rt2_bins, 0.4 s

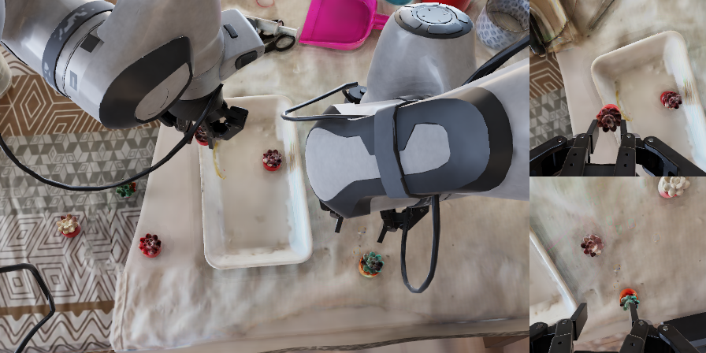R 270 -173 75, -23 5 -97, -33 -94 3, 54. L 419 36 84, 2 -2 -100, -33 -94 1, 30. Camera 17 -6 849, 40 -5 -92, -8 -100 2

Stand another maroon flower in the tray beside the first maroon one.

0 117 120 117 130 131 123 100 122 112 126 127 129 88 205
